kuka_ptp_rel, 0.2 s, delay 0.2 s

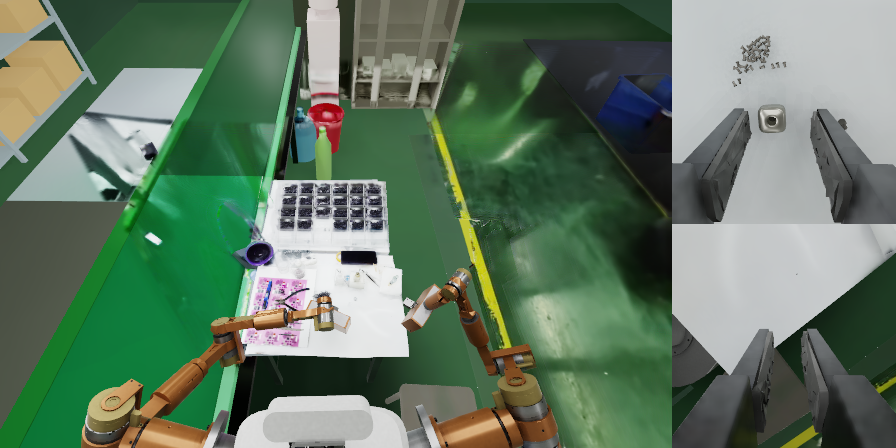R joints 126 -70 -92 -114 51 124 -5, 390 -305 123, 17 20 -96, 76 -65 0, 12. L joints 32 104 -27 -77 -42 95 -60, 405 -21 18, 13 -7 -99, -45 -89 1, 27. Camera -77 -18 1234, 63 -2 -78, -3 -100 1

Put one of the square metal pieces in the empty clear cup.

R: GRIP(10.6)
L: PTP_REL {A1 0.16, A2 -0.02, A3 0.16, A4 0.25, A5 0.05, A6 -0.36, A7 0.11}
L: GRIP(26.7)
